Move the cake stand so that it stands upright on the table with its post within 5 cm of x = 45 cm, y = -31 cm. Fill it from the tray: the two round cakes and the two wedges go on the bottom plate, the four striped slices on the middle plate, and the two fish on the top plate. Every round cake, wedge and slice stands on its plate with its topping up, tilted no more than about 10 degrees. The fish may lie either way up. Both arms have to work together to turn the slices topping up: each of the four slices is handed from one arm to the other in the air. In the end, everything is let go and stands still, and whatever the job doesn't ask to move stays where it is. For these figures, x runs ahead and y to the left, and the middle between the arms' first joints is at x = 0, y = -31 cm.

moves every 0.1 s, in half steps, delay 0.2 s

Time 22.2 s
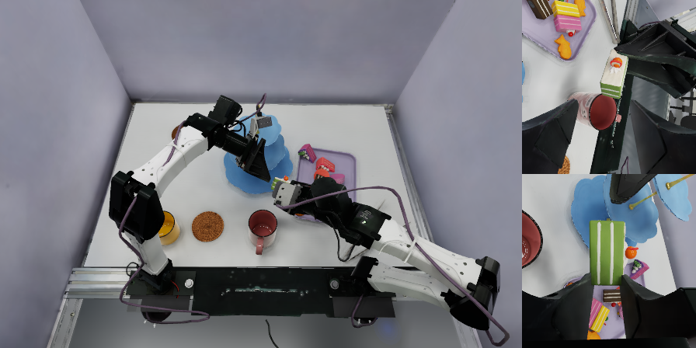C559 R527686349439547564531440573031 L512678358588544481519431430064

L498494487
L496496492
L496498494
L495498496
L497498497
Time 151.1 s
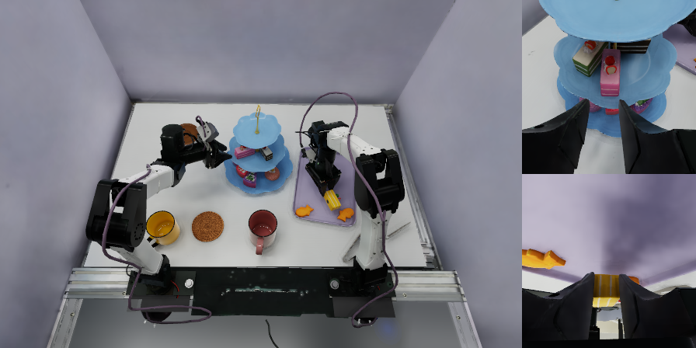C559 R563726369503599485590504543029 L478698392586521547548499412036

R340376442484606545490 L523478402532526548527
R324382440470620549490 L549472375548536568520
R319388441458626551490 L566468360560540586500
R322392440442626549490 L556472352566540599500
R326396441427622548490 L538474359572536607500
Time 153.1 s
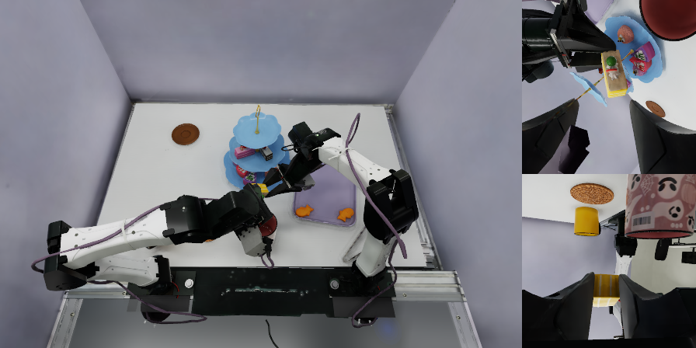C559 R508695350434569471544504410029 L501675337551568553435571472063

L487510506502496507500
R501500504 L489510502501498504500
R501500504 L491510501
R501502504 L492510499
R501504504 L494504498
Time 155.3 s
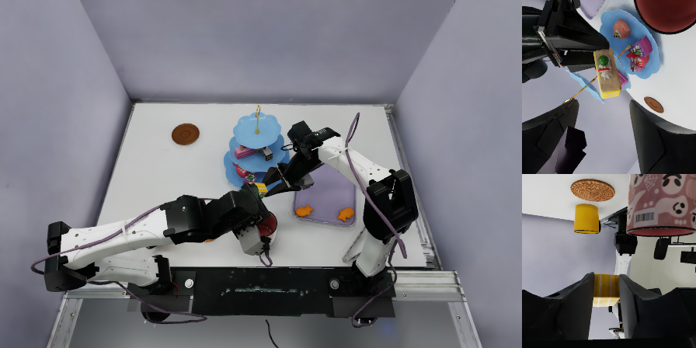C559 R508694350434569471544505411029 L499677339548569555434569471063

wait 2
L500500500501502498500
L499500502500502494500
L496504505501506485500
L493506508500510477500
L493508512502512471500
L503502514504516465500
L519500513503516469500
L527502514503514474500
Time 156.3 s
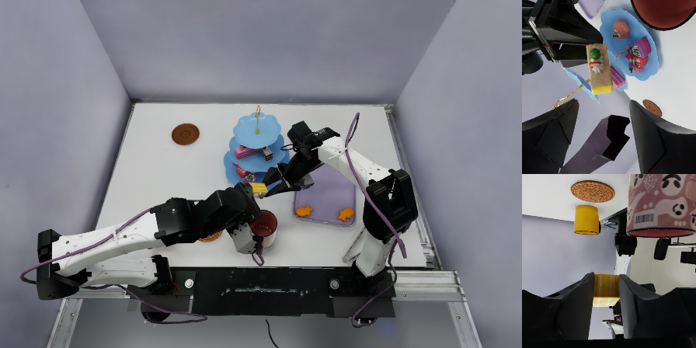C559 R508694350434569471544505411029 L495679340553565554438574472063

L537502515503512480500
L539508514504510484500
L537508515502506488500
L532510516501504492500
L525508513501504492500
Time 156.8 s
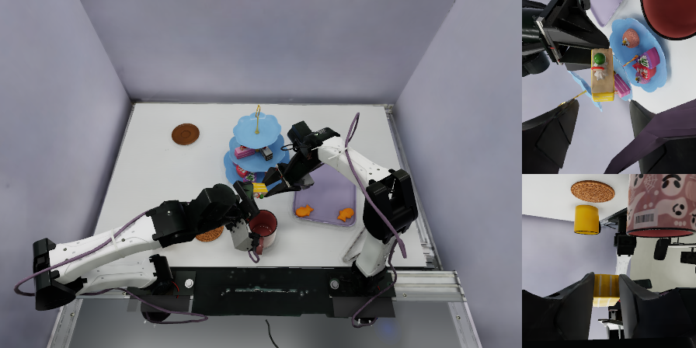C559 R508694350434569471544505411029 L497681342562559551445580476063

L517504511501502492500
L512502507503502492500
L511502504502502494500
L509504503
L509504503
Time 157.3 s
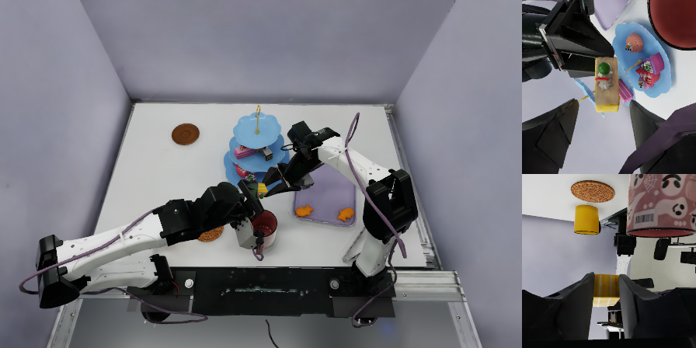C559 R508694350434569471544505411029 L500681344564558551446581477063

L508506503
L508504503
L504502501
hold
hold
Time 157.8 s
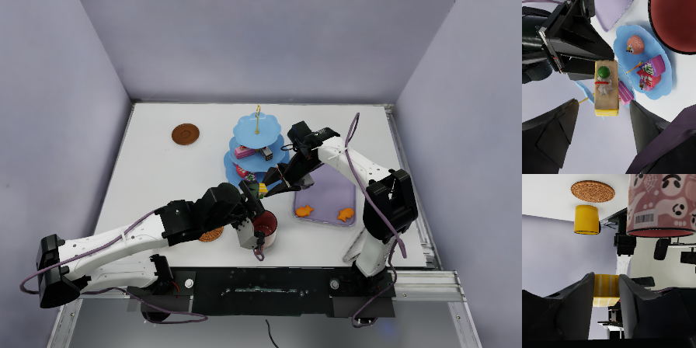C559 R508694350434569471544505411029 L501682344565557551446581478063

hold
hold
hold
L498502499499500502460
L498502499499500502460
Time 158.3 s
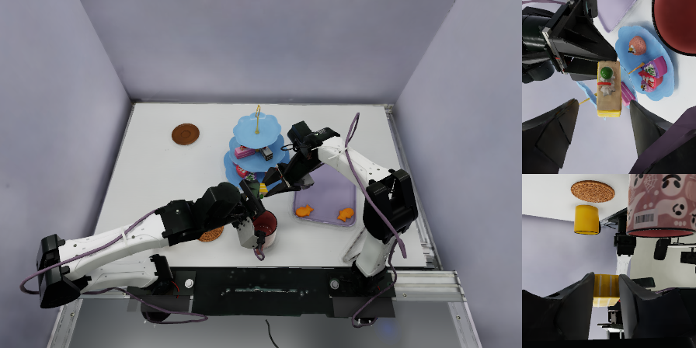C559 R508694350434569471544505411029 L501682344565556551447582478063

L498502499499500502460
L504492501501500498474
L504492501501500498475
L504492501501500498476
L504492501501500498477
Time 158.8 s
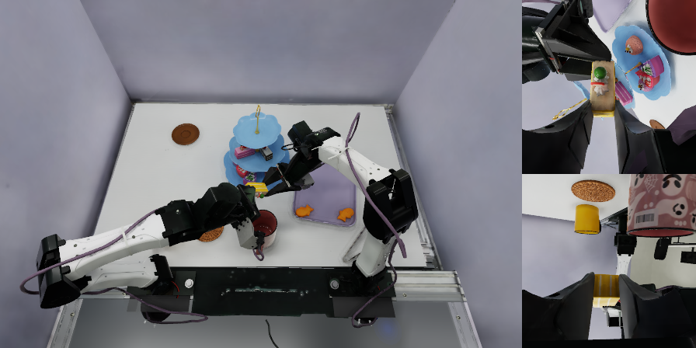C559 R508694350434569471544505410029 L501683344564557551446581477025

L504492501501500498477
L504492501
L502492501
L502492501
L502492501
L502492501
L502492501
R511484506502500501516 L502492501
R522470516506500502516 L502492501
R541464521508500496515 L502494501499500496490
R558460527508502490500 L499500502499498497490
R588478521511504474511 L489516513491482488490
R610498508514504461511 L482526525483466477490
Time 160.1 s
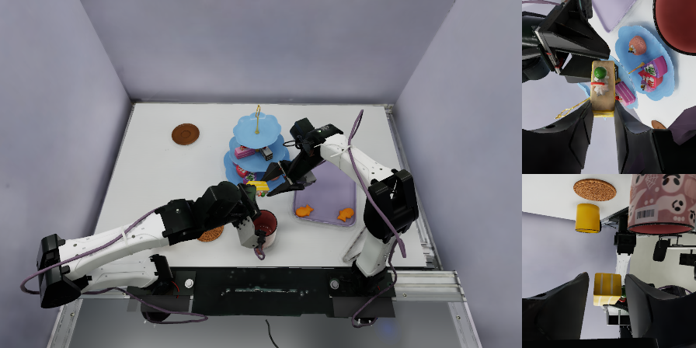C559 R510691352434570473544507411044 L502681345565556551447582477024

R642540490519506437508 L474544535469442457490
R667562480523508419500 L466566541455426443490
R685574484533510408500 L463572538443414428490
R691580495538514401500 L464564536439408416490
R695584507539516397500 L468546529440404406490
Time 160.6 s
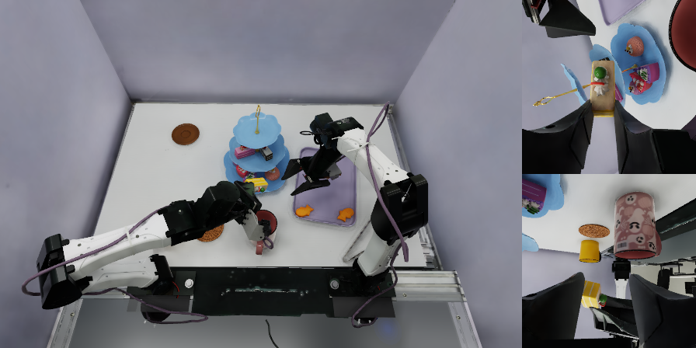C559 R531697355456588483542503409054 L500684349564550558471586458024

R698586516543520394500 L471538526441404398490
R694582521544520395500 L468532529443406394490
R690576526546520397500 L464530534444406390490
R659566530541516415500 L456528544447410387490
R629560532538514431500 L456526552450414386490
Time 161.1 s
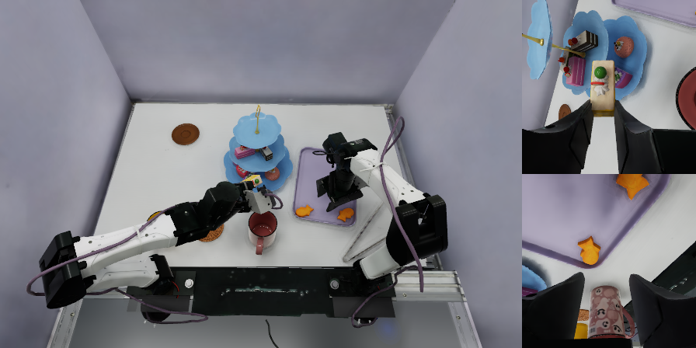C559 R562714350512599500537496407054 L496689354555540573542563434024

R586542533530510453500 L456528550458430400490
R555528531524506470500 L462528546466442413490
R534510529519506482500 L475526527477462441490
R527504520514506486500 L487528512484478462490
R523500513509506488500 L493526502490490480490
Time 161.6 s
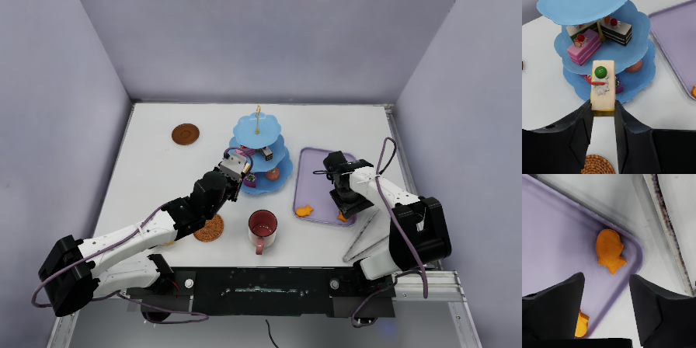C559 R579726351542590511533496406054 L488689365540531586589507456024

R523500508506506489500 L492528497493494491490
R522500504505506491500 L491530495492496497490
R522500504503506491500 L491532495494496500490
R519500500503504492500 L491532495494496500490
R512498502502504494500 L491532495494496500490
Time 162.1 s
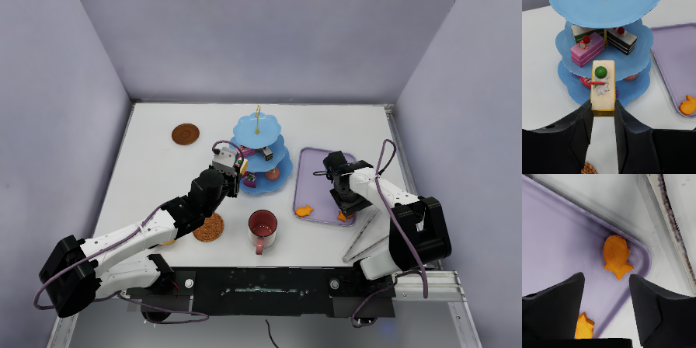C559 R580726353544589514532499405054 L488689367539528588592495461024

R506500500 L491528495495496502490
L492518497
L496506499
hold
hold
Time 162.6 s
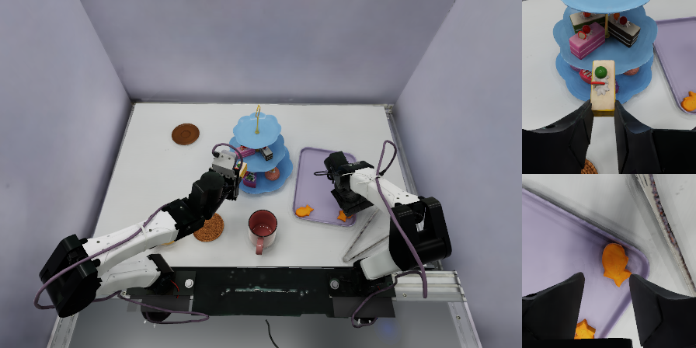C559 R582726354547587515530500405054 L487693366538531587592494462024

hold
R498504493498500495500 L502498507502500501490
R496508488497500490500 L504496512504502501490
R499512485499506480500 L514484526506504500490
R502514482501510475500 L520470539511506500490
R509520482501514473500 L527468548513510498490
R516522485503516474500 L534458553516512497490
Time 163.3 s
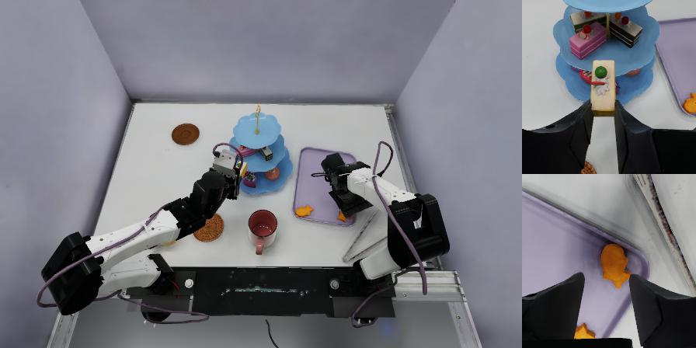C559 R582728353551585514528499404054 L487694367537531588593494463024

R517526495507512481500 L540454555518512496490
R511526504510508489500 L542454555517512495490
R506520506508504495500 L542456555514512497490
R502514511507502498500 L540456555514510497490
R499510508 L538454554512508496490
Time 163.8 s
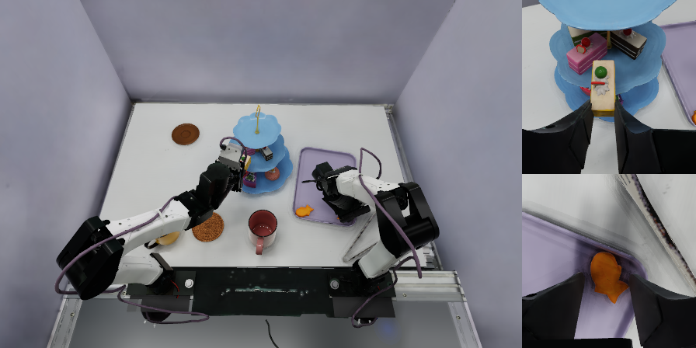C559 R584733351562578511521497402054 L491696375538530587592496461024

R499510502 L537456552512508496490
R496510499 L534458548510508495490
R496510499 L530460545510506495490
R495510496 L527468537510506497490
R495510496 L524476532510506497490
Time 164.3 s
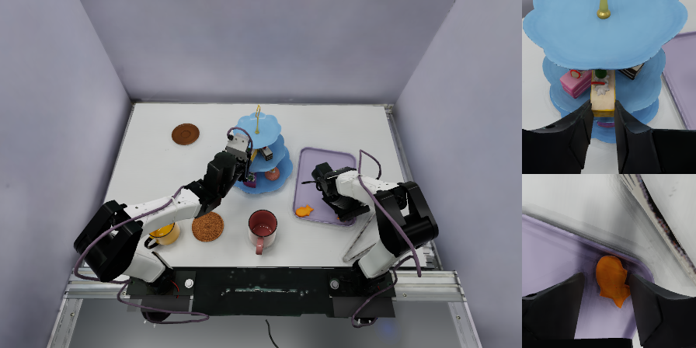C559 R584733353563577513520500402054 L495695384539529587592496460024

R495510496 L519492524509506499490
R497510497 L514504520506506500490
R497510497 L512514515506506502490
R495510496 L507526511503506503490
R495510496 L504528508503506503490
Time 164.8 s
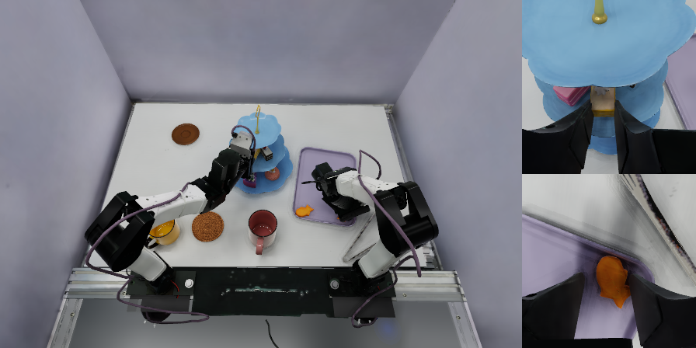C559 R584733353563576513520500402054 L498698387540528587591496460024

R495510496 L502526507503506503490
R495510496 L504514508504506501490
R495510496 L505502508504506501490
R495510496 L505500504502504501490
R496510494 L504498501500504500490
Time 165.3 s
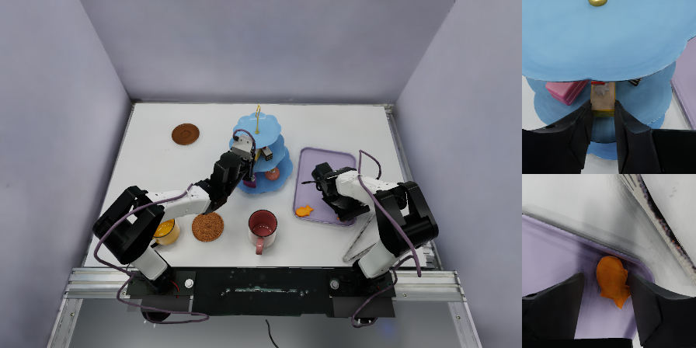C559 R584733353563576513520500402054 L498703388540528587591496459024

R495510496
R495510496
R495510496
R496510494
R495510496
R495510496
R495510496
R495510496
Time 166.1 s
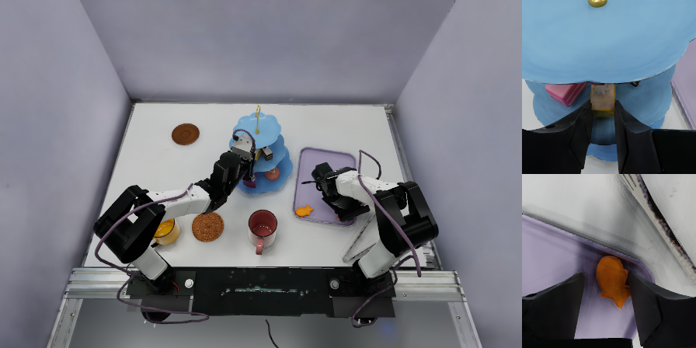C559 R584733353563576513520500402054 L498703389541528587591496459024

R496510494
R495510496497500501460 L502498501500500500514
R495510496497500501460 L502498501500500500514
R493504502499500504460 L500496500500500500513
R489498507499500504465 L498492499
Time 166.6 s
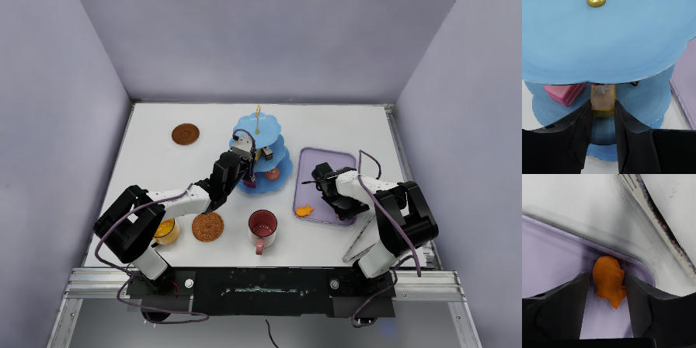C559 R585733353564576513520500402040 L498703389542528587591496458030

R490496509499500504465 L493498491499498502500
R489492513499500504465 L485502482497498503500
R487482512 L484498473
R486472514502500505490 L481492465
R483448513504498508490 L478490460
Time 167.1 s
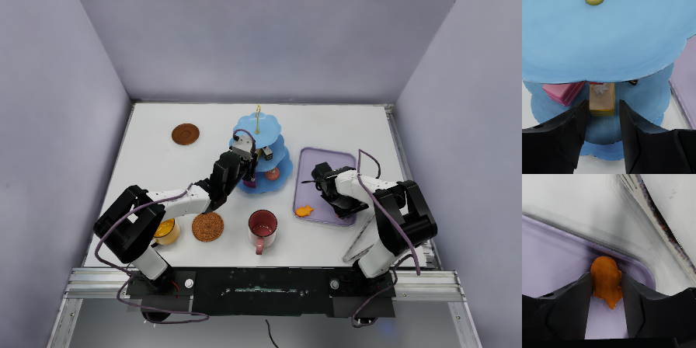C559 R585733353564576513520499402035 L498703388542528586590496457037

R480424510505498508490 L477492458
R461400514495482519490 L475496453
R445384516485466529490 L473500450495496502500
R427374531471438538490 L467500445495494502500
R419374537463416542490 L464500442495494502500
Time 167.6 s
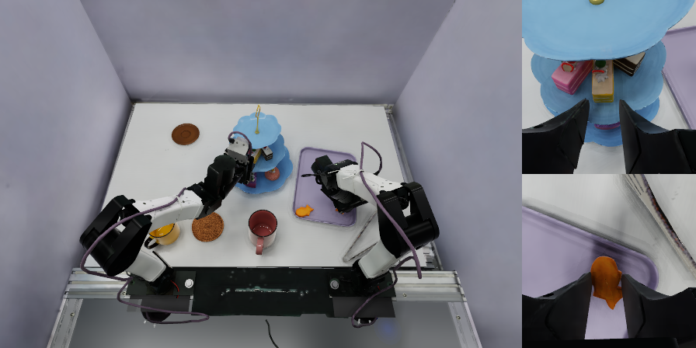C559 R582726357561578515522501402035 L496700383543528586590496456037

R414380543461390543490 L449502441495496502500
R411388546463374542490 L437506445493500502500
R405398546474360537490 L409500458492506504540
R399400549483352534490 L387496472492514505540
R398398548499348532490 L365484474496524505540
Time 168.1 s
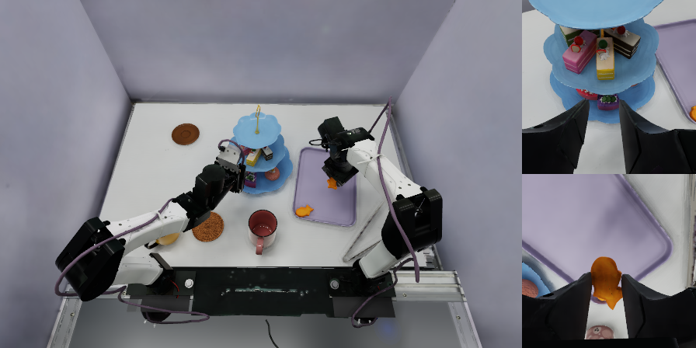C559 R568704370530592526565501424035 L489696374544527586589496455042

R395390554514348531490 L364478465497536503518
R390390552528348527490 L380472448503544503513
R382390551538348524490 L402466437506550500500
R367386556554352522490 L441472434509552499500
R353382559567352520490 L467470437510548497500
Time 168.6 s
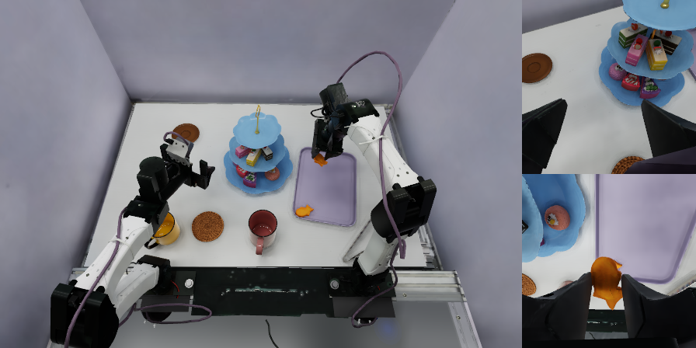C559 R551687383488593535599515495035 L457685373546521586589497454092

R343384552576358519490 L501474451508542496500
R342382549582366521490 L518478462507534498500
R366398541575388516490 L522486474503524499500
R388414534565410513490 L517492483501514498500
R420436520547436511490 L510494489499508497500
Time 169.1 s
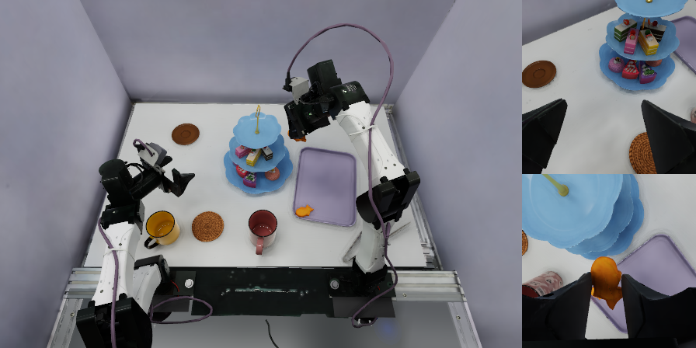C559 R529673394451579538572511569035 L448681367561516578579500439092

R443448509535456510490 L505494491
R461452503523472513490 L505494493
R469452497521480514490 L502494494
R469450497518482515490 L501496498
R471450498516484514490
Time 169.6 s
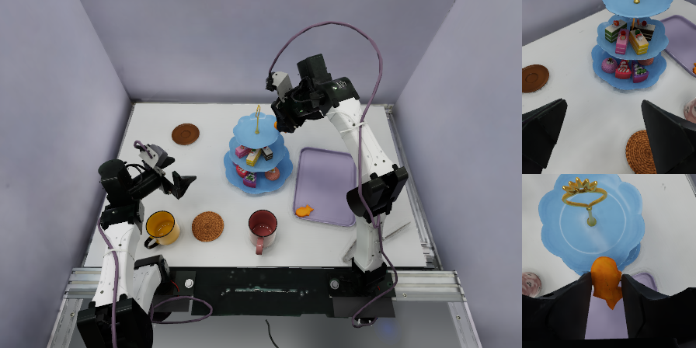C559 R520671398441573535550499587035 L449680365564515575576499435092

R472452496516484514490
R476454496515488512490
R480464497512490509490
R489472496509494505490
R497478497505498504490
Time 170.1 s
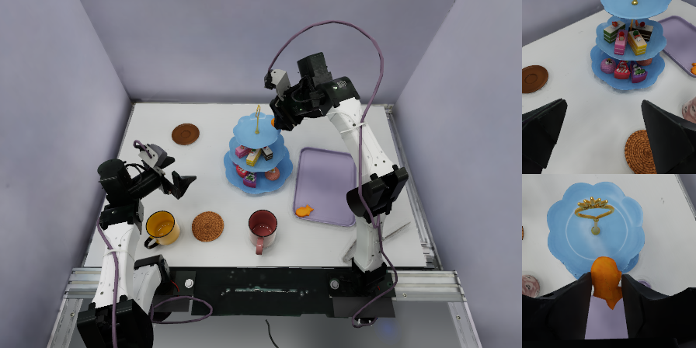C559 R517668398436569535545497589035 L450680365565515575576499434092

R503490499
R505496498
R505496498
R505496498
R505498498
R505498498
R505498498
R505498498
R505500498
R505502498
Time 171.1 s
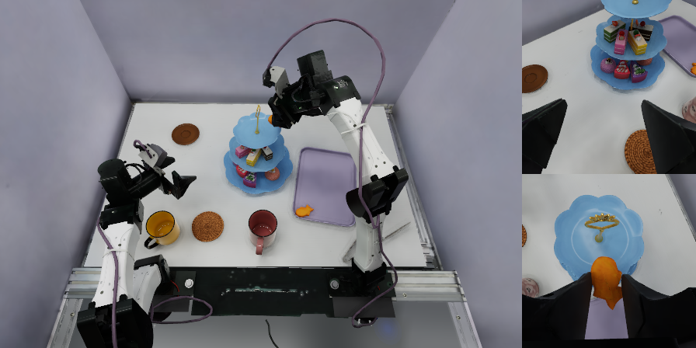C559 R516665398433566535543495590035 L449680365565516574576499435092

R505502498
R505502498
R504502499
hold
hold
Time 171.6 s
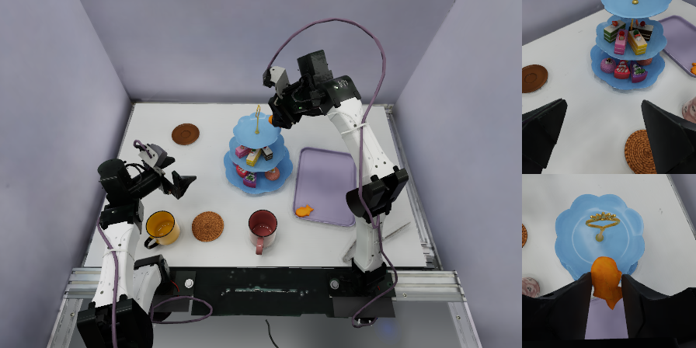C559 R516665398434566535543495590035 L449680365565516574576499435092

R497504503
R492508505502500501490
R482528508497500501490
R471548511492500499490
R462554516494500500490
R455554520
R458564523
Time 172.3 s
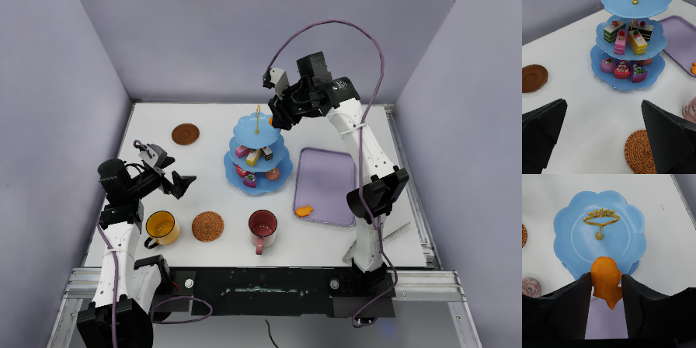C559 R516666398434567535544496590035 L449680365565516574576499435092

R464568523
R474546518499500502490
R481522512505500504490
R482506508509500505490
R483500505511498504490
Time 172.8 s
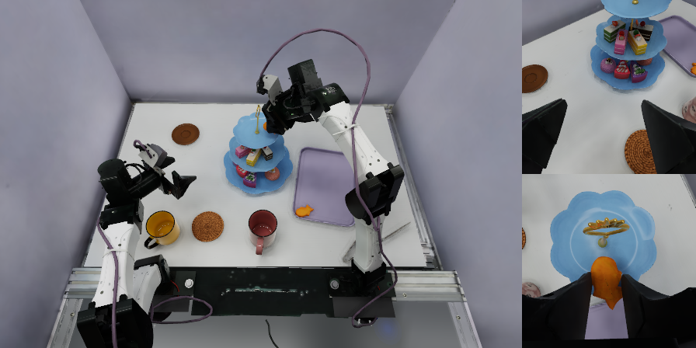C559 R512673398435568534545498590035 L449680365565516575576499435092

R480504508509496503490
R474514512506492502490
R476520515504492501490
R479522511502492501490
R479522511502492501490
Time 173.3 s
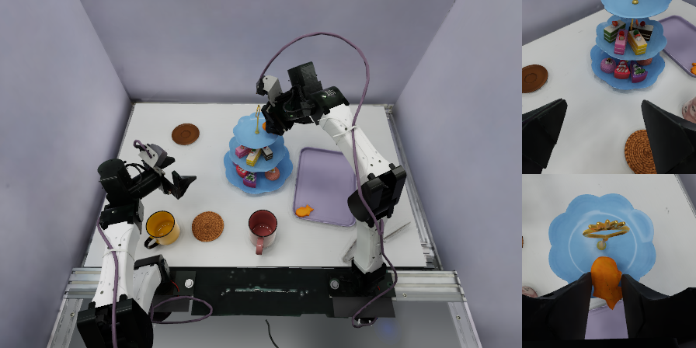C559 R511673399434566536545496589035 L449680365565516575576499435092

R479522511500492500490
R479522511500492500490
R479522511500492500490
R480522510500494500490
R483520507
R490512505
R495502502
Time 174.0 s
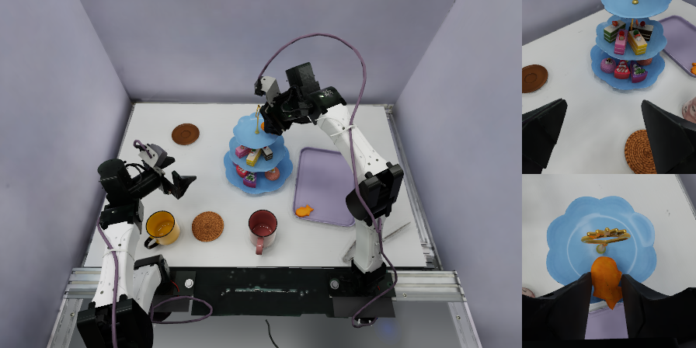C559 R510675400434566535543496590035 L449680365565516575576499435092

hold
hold
hold
hold
hold
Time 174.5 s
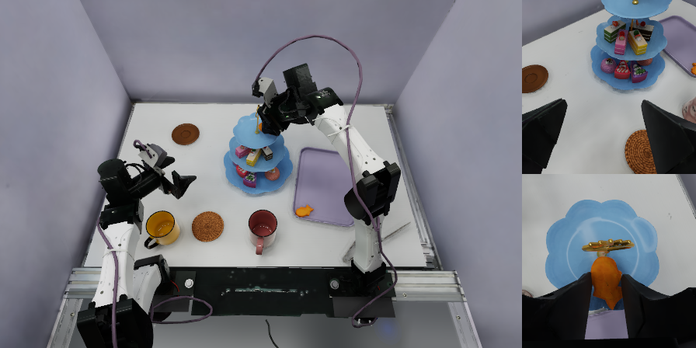C559 R508676400433566534542496591035 L449680365565516575576499435092

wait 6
R503500499500500500515
R503502499500500500515
R503502499500500500515
hold
hold
hold
hold
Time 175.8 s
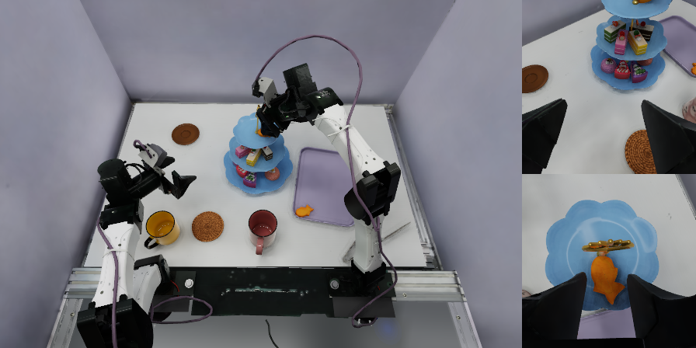C559 R508676400433566534542496591049 L449680365565516575576499435092

R503490497
R505480498
R504486501498500499500
R504492506495500496500
R516480504494498498500
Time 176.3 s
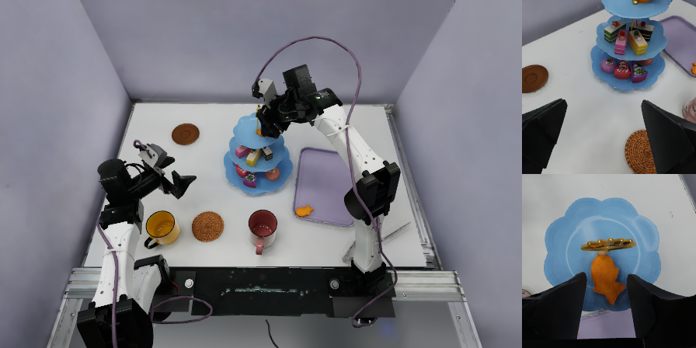C559 R508677400433566534542496591049 L449680365565516575576499435092

R528478499492498497500
R549478484484504496500
R565472474480512497500
R578496449465532492505
R589522426450550486505
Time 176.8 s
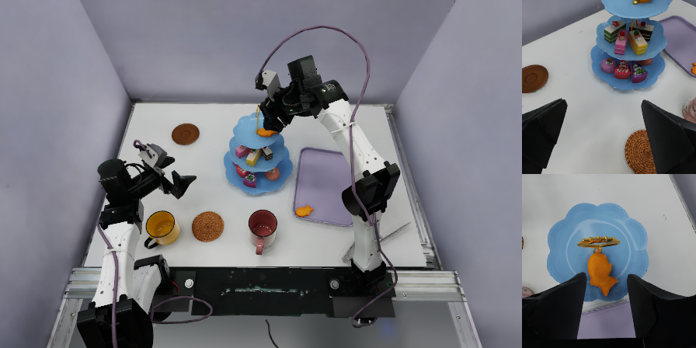C559 R511670401433565534543496590049 L449680365565516575576499435092

R583556394435574479500
R579570375429592474500
R568582378437610473500
R555592388446620472500
R555604396460630469500
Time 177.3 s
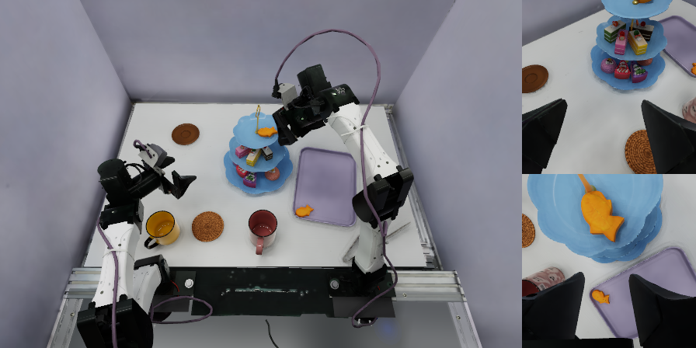C559 R525680388451582529570517569054 L449680365565516575576499435092

R553602406474638465500
R555598418495642462500
R555592424511644457500
R560582439535642457500
R566574452552640455500
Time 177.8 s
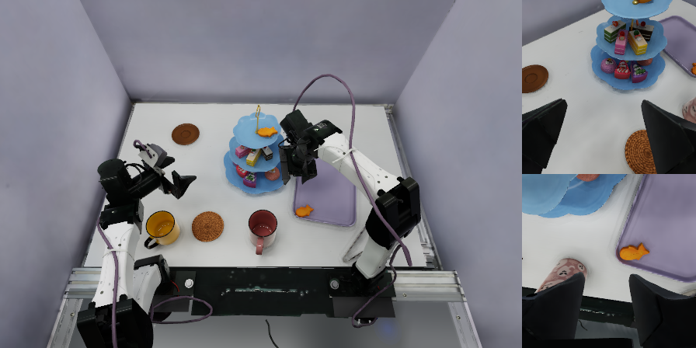C559 R533703363492597523600507504054 L449680365565516575576499435092

R570562476566624460500
R572550501574608465500
R564536517565580474500
R555530524552556479500
R542518524536532483500
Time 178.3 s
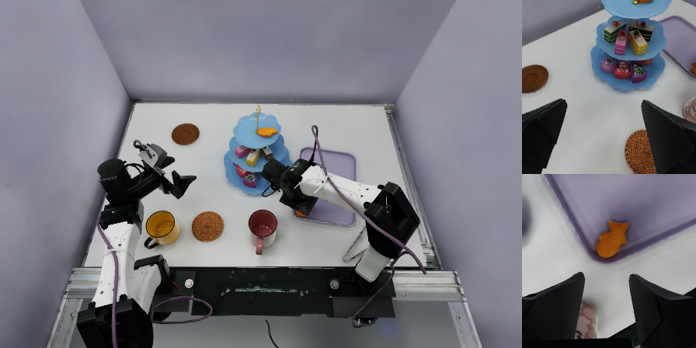C559 R540720351534588533579492439054 L449680365565516575576499435092

R534512519523518483500
R528504512514508484500
R526498510511504483500
R528498506507502481500
R529498502505502481500
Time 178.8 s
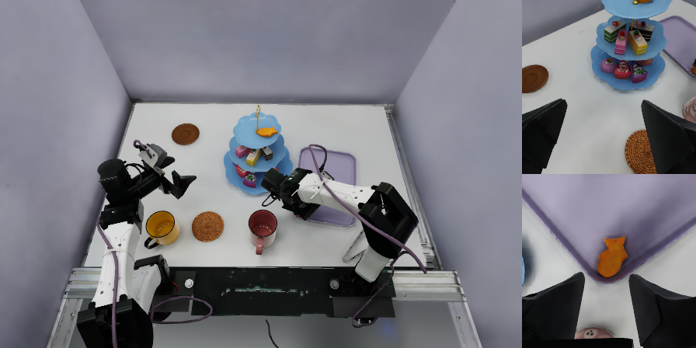C559 R543724353541582540566503425054 L449680365565516575576499435092

R530498500503502480500
R528498499503502480500
R524496498502500484500
R518494498500500487500
R511494500
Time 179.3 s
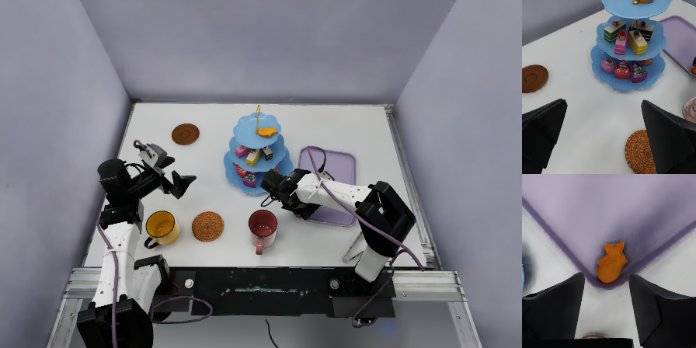C559 R544725354545579541565502424054 L449680365565516575576499435092

R504496499
hold
R495498502
R493498502
R493498502
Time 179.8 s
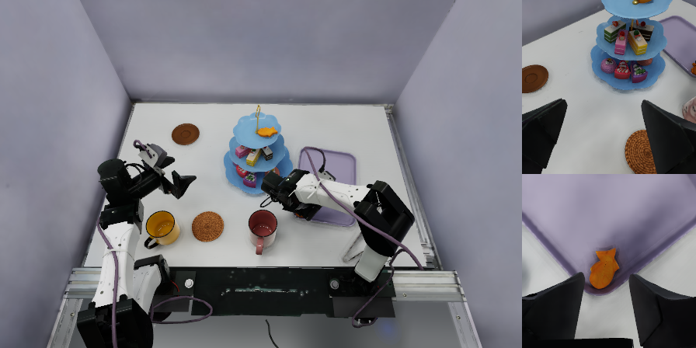C559 R547724353550576541566498425054 L449680365565516575576499435092

R493498502
R492498504
R493498502
R495500502
hold
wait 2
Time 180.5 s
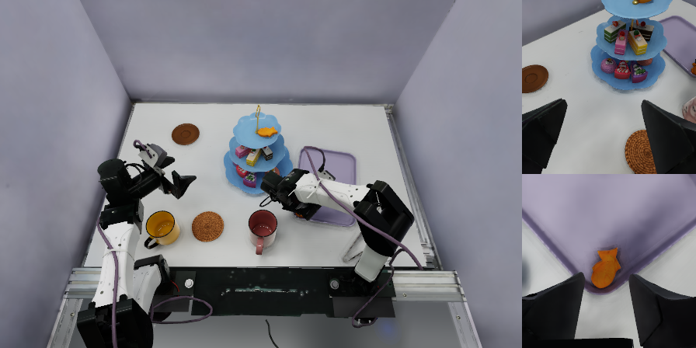C559 R547724354549577541566499424054 L449680365565516575576499435092

R497508501499498502500
R499514504
R502526507
R505538508
R510548508
R513552505
R511548504
R510542502
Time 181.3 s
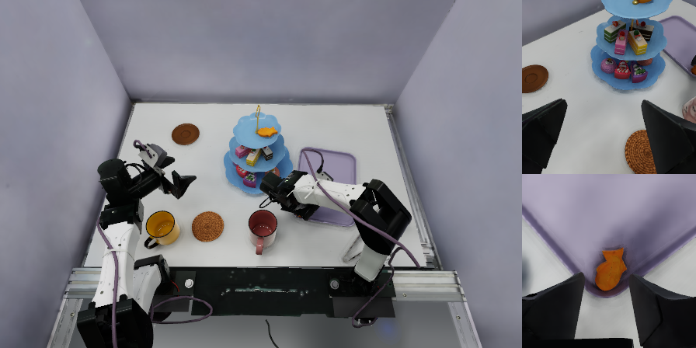C559 R545727355548577542566500425054 L449680365565516575576499435092

R510532502
R511524500
R511518500
R511514498
R514514497
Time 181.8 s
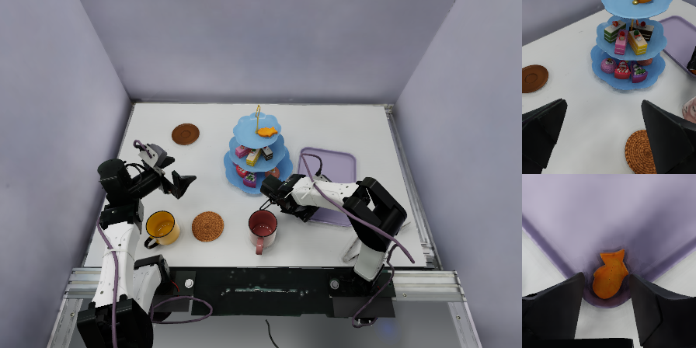C559 R545732356548577543566500425054 L449680365565516575576499435092

R514514497
R512512496
R505506498
R503504497
R503504497
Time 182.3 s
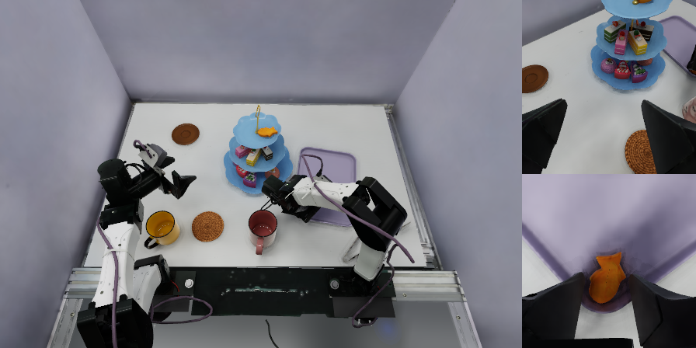C559 R547733356548577542566500425054 L449680365565516575576499435092

R503504497500500500460
R503504497500500500460
R506504494498500499460
R505504493497500501460
R505504493497500501460
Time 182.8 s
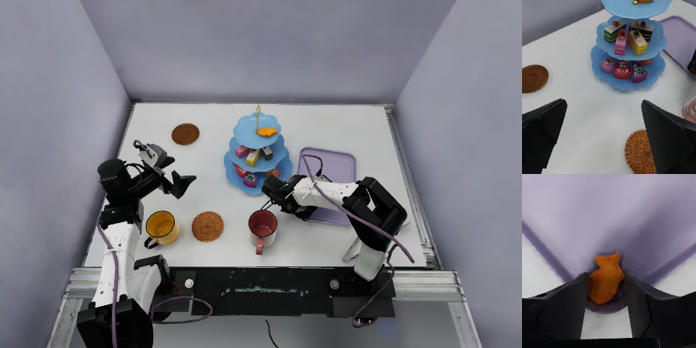C559 R546733356548577543567500426043 L449680365565516575576499435092

R505504493497502501460
R505504493
R505502493
R499478497501502503490
R494454500502502505490
R487428500502500507490
R484402498504500508490
R464370506502492513490
